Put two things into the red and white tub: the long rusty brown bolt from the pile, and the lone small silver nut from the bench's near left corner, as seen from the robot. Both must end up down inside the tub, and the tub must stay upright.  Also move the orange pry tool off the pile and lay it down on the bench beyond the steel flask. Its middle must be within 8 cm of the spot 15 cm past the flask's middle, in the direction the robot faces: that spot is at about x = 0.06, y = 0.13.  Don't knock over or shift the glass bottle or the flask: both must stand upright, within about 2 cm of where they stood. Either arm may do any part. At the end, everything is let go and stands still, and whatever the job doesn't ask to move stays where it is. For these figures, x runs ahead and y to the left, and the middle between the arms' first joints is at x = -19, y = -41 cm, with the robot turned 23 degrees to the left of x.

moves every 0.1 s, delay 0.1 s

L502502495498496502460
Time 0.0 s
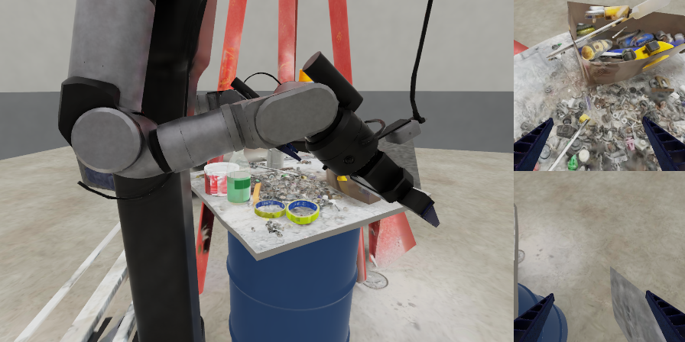C517 R573552364579560517522498403104e455516344 L537553475581558497495501400104e416509472

L505504489497492505460
L509503481495489507460
L511504478494486508460e526512488
L512504475493486508465e530512502
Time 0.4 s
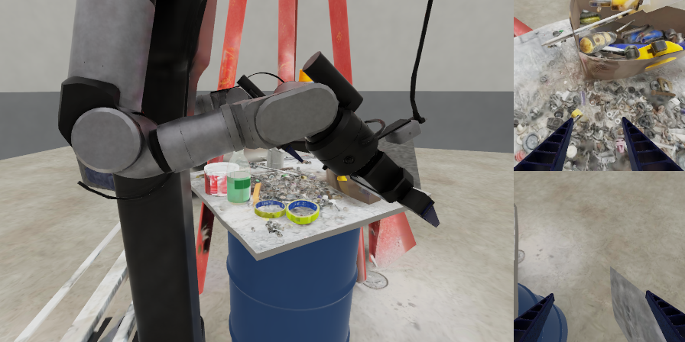C517 R573552364579560517522498403104e455516344 L538556471575566505510496401049e422512464

L511505474494487508481
L511505476494487508494
L511505475494487508500e543509505
L511505476495486509500e547507506
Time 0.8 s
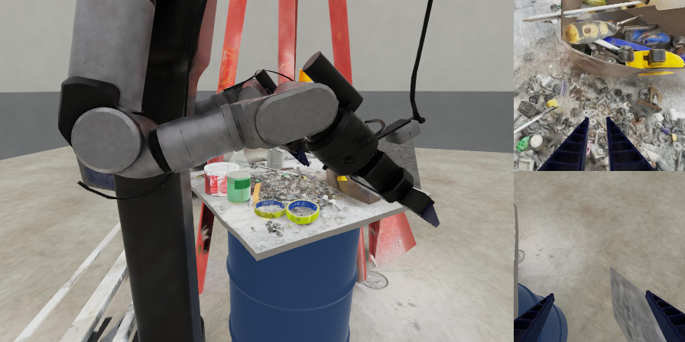C517 R573552364579560517522498403104e455516344 L542558462564576514533489406022e437516463

L511505477495487509500
L512505477495487508500
L511506477494486509500e549497502
L511506477494486509500e550493502
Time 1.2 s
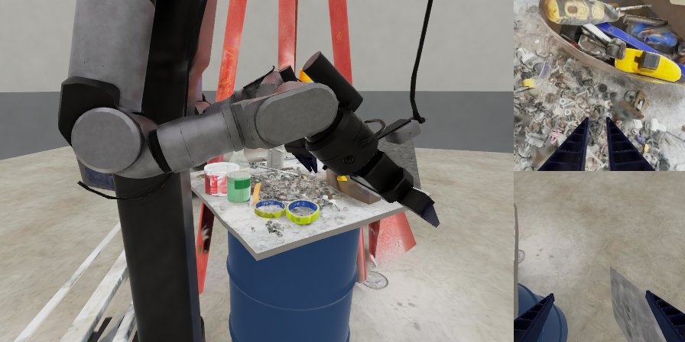C517 R573552364579560517522498403104e455516344 L546561453549585519555487417022e455517463

L511505480496486509500
L507503488498493505500
L506502489498494504500
L505505488496490506500e528490501
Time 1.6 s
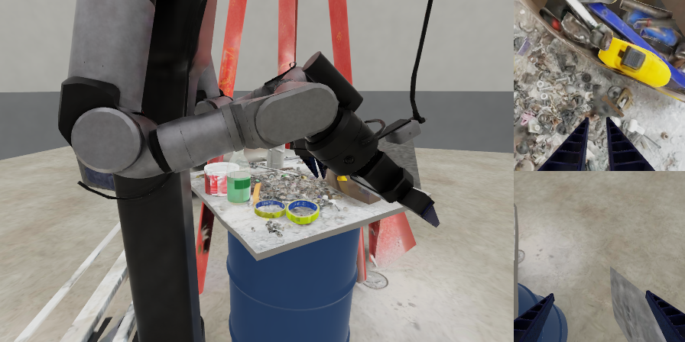C517 R573552364579560517522498403104e455516344 L549563445536591520569488429022e471514463

L507503488497491505500e528489500
L505501495500496503500
L503501495499497503500
L502502492498495503500e515493502
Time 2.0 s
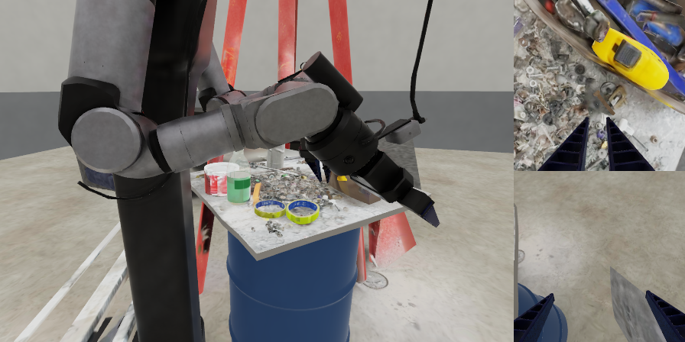C517 R573552364579560517522498403104e455516344 L551565442528594520577491437022e480511463

L503502493498495503500e517492506
L504501497500497502500
L503501496499497502500
L502501494498496502500
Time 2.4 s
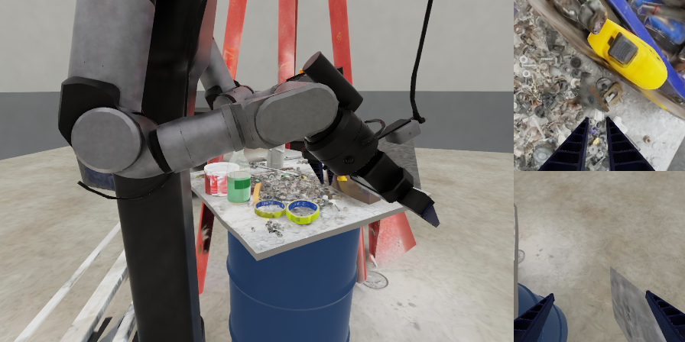C517 R573552364579560517522498403104e455516344 L552566439523595519581492442022e485508463

L503501494498496502500e515491506
L502500496e515491511
L503499502
hold
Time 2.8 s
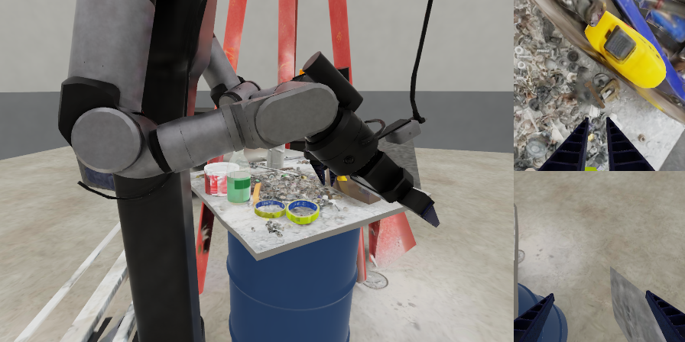C517 R573552364579560517522498403104e455516344 L552566437520596518584493446022e488506464

hold
hold
L501501501500496499492
L502503503499492499492
L501505503497488498500
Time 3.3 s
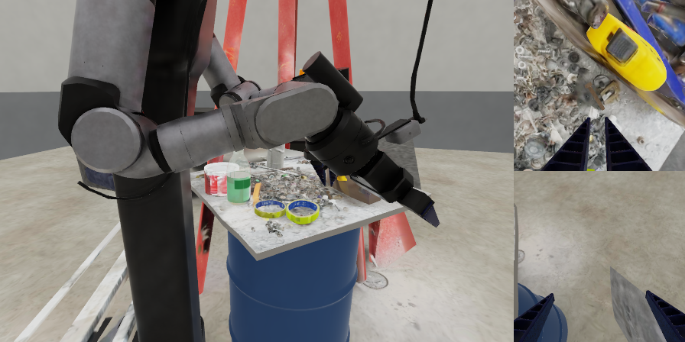C517 R573552364579560517522498403104e455516344 L553566438520596519586492449017e489506465

L501506505497485497500e502499510
L500507505497485497500e503498513
L503505508498486497500
L501507505497486497500
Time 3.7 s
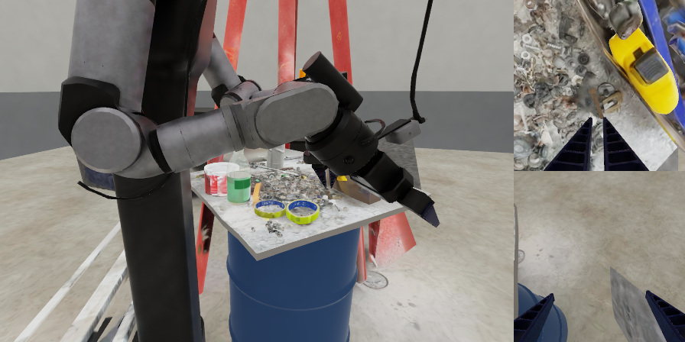C517 R573552364579560517522498403104e455516344 L554569440521596519594486469014e489506467

L500508505497485497500
L500508504497486498500e503498508
L500508504498488499500e506495512
L502504505500494499500
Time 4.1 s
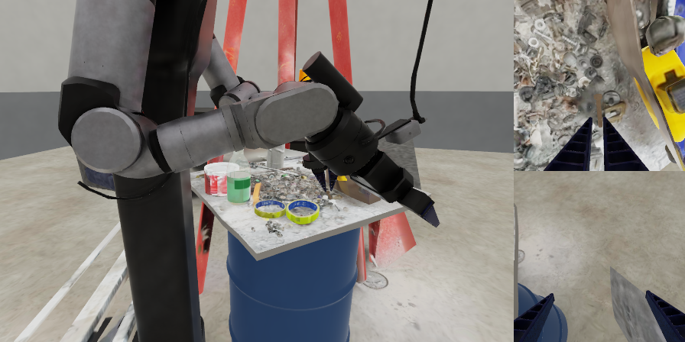C517 R573552364579560517522498403104e455516344 L554572442520596519598482491014e488507468

L501503501
L502505502
L501506502e508494511
L501506502e509492513
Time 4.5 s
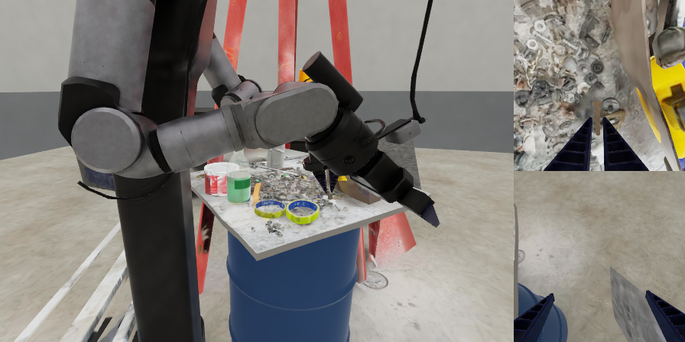C517 R573552364579560517522498403104e455516344 L554574442520596519598481495014e489506470

L503504504
L500503501501500500485
L500501501500500500485
L500500500500500500493e505495506
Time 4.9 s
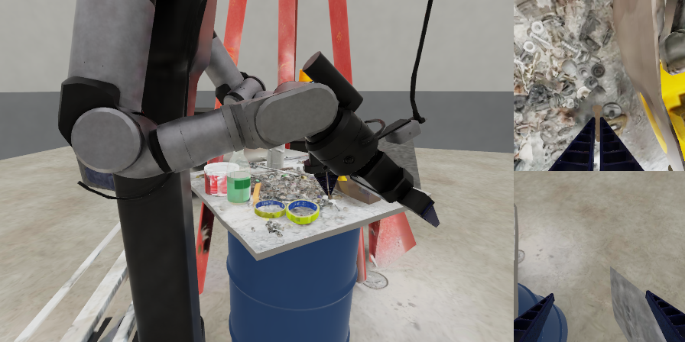C517 R573552364579560517522498403104e455516344 L555575443520596520598481494008e491504473

L500500500500500500493e505495506
L501500500501501499493
hold
L498501499
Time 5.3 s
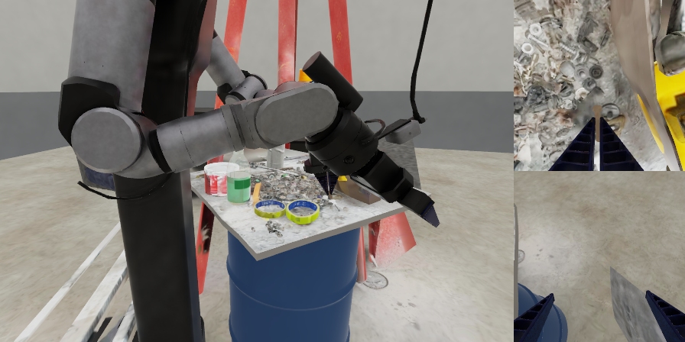C517 R573552364579560517522498403104e455516344 L555575443520596520598480494008e492503474

hold
hold
hold
hold
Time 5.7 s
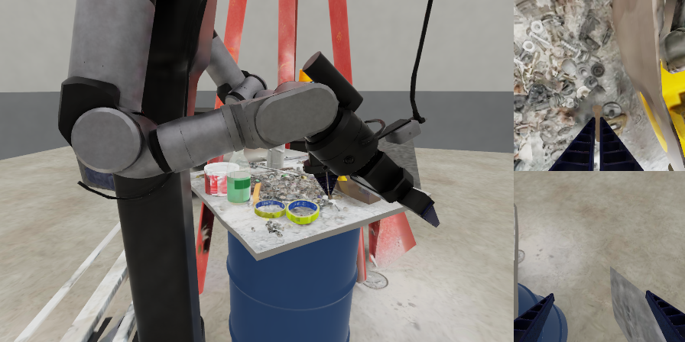C517 R573552364579560517522498403104e455516344 L555575443520596520598480494008e492503474

L498490499
L496479499
L488470499498499501493
L480466500497497502493e502494519
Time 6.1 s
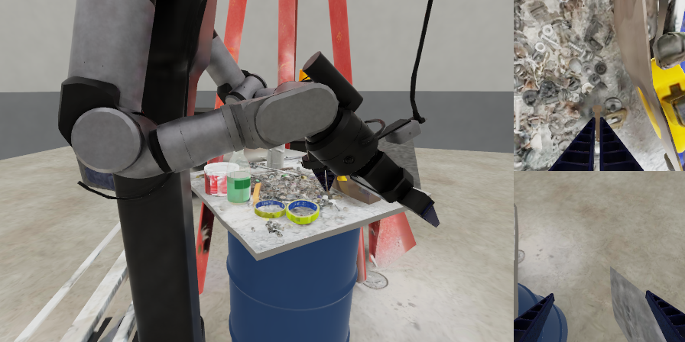C517 R573552364579560517522498403104e455516344 L552570443519596520598481494008e492503476

L472475502496496503493e499496523
L471482505496497503493
L470488505496497504493
L470489505495496504493
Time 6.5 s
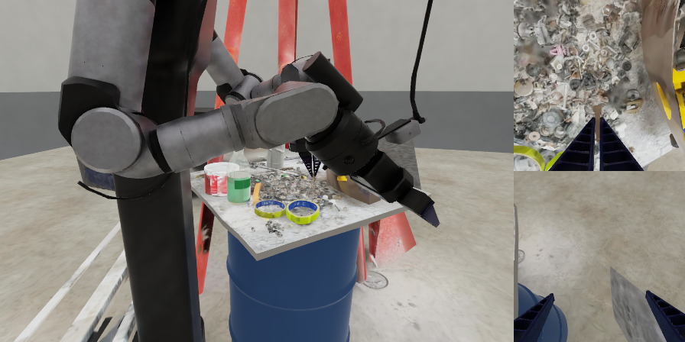C517 R573552364579560517522498403104e455516344 L541561444513598515599486501008e490502485

L468490506495496504493
L467491507496496504493e497488530
L467491506496496505493e494489527
L468490506495496504493
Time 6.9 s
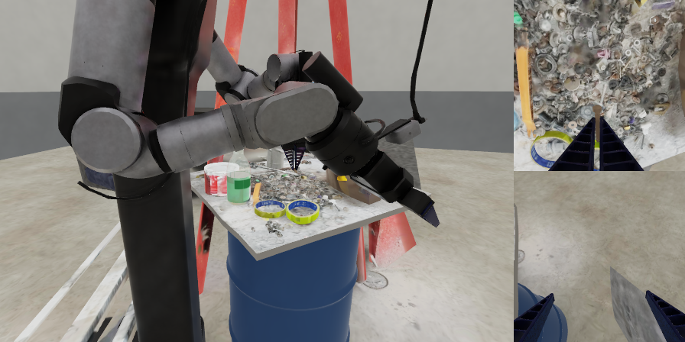C517 R573552364579560517522498403104e455516344 L527557446505599509599494509008e488498496

L467491506495495504493
L466492506495495505493e486493523
L466492506495496505493e486490524
L467492506495496504493
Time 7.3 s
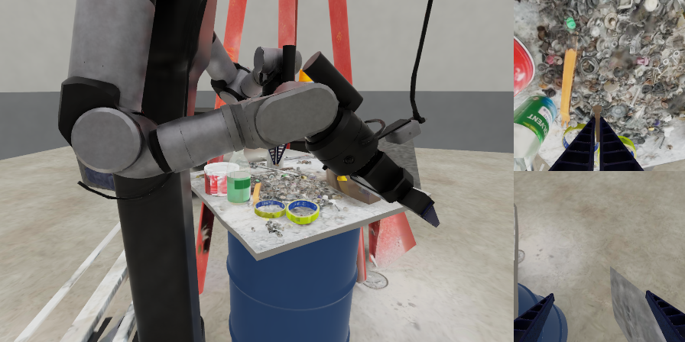C517 R573552364579560517522498403104e455516344 L513553449498600501599502517008e482496505

L467494505495495504493
L466496505495495504493
L466496505495496505493e481483526
L466498505495495505493e482477528
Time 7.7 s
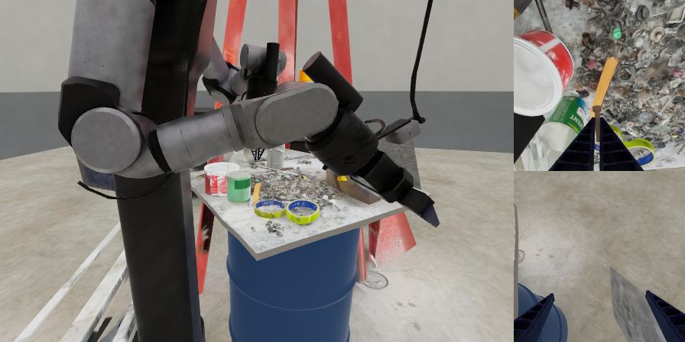C517 R573552364579560517522498403104e455516344 L498551451491599493597510523008e473494513

L468500507496496504493
L468501505495496504493
L481500503497497502493
L485502502498498502493e493486511
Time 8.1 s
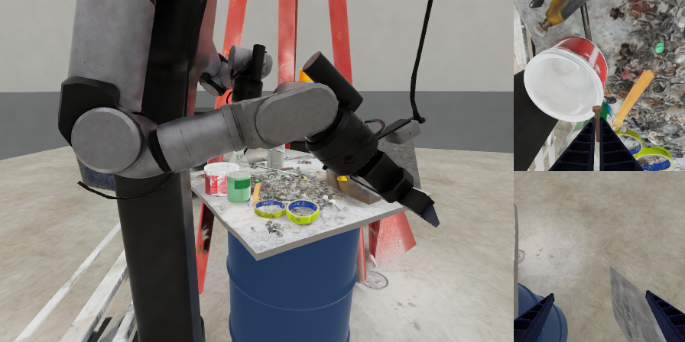C517 R573552364579560517522498403104e455516344 L486551453486598486594517528008e464487522

L485503502498498502493e493484512
L484503503498499503493
L487503501498499502493
L491502502499498501493
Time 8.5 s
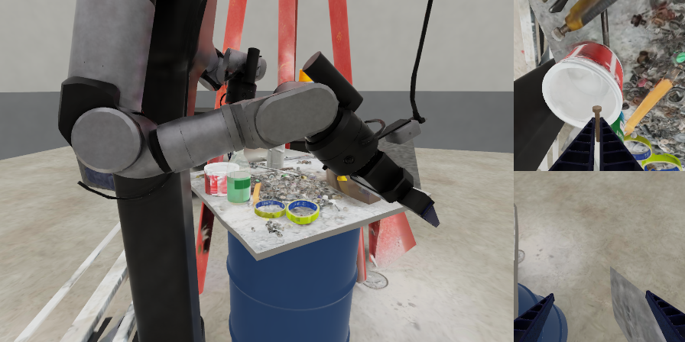C517 R573552364579560517522498403104e455516344 L480552453483597483593522530008e460483525

L493501502
L494501501499499501493
L494501500
L495501501
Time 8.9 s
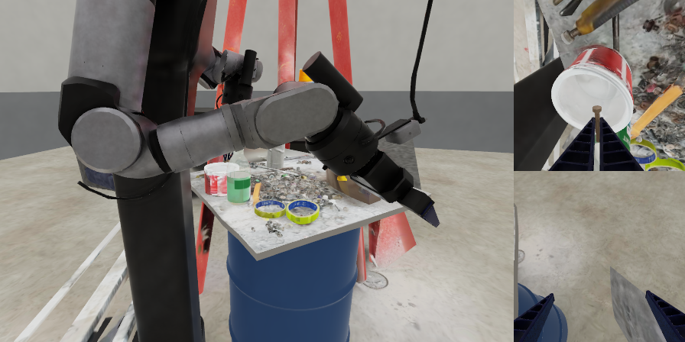C517 R573552364579560517522498403104e455516344 L476553454482597481592523531008e457481527

L495501501499499500493
L495501501
L498500501
hold
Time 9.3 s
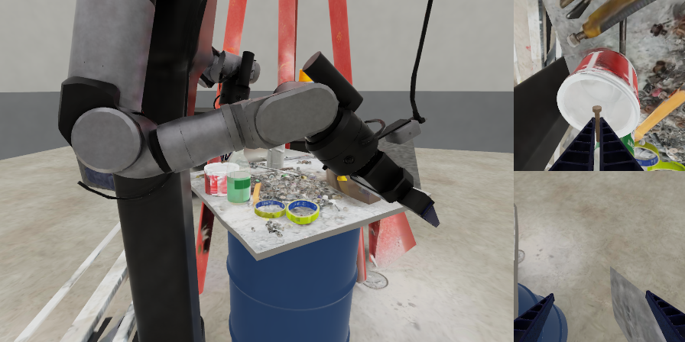C517 R573552364579560517522498403104e455516344 L474553454481596480592524532008e455480527

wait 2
L500508499501500499493
L499516497502500498493
L494521495503500498493
L494522495503500498493
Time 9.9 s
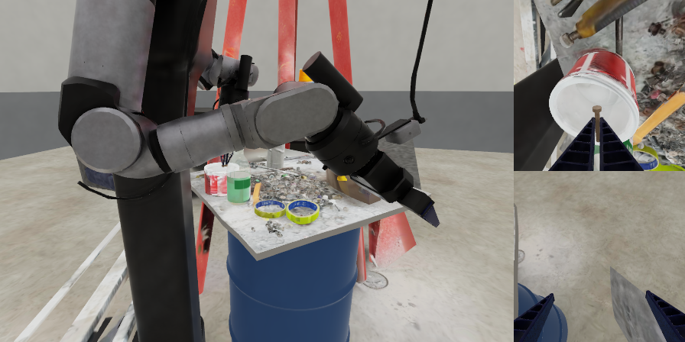C517 R573552364579560517522498403104e455516344 L475557453485597482592520533008e454483526

L493519495503500499493
L495516496
L495513496501500499493
L497511498502500499493
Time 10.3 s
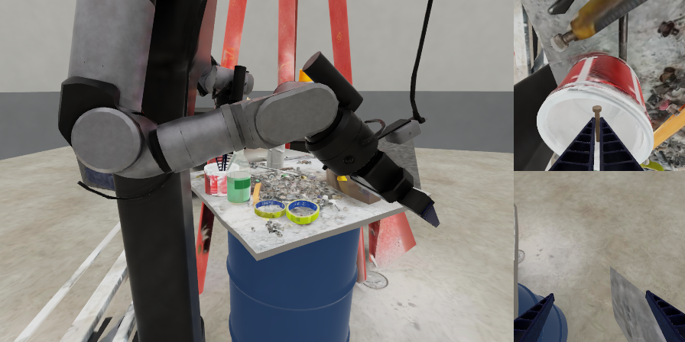C517 R573552364579560517522498403104e455516344 L474565452488598486593517533008e452489522

L496508497
L499507498501500499493
L500506499
L497506498
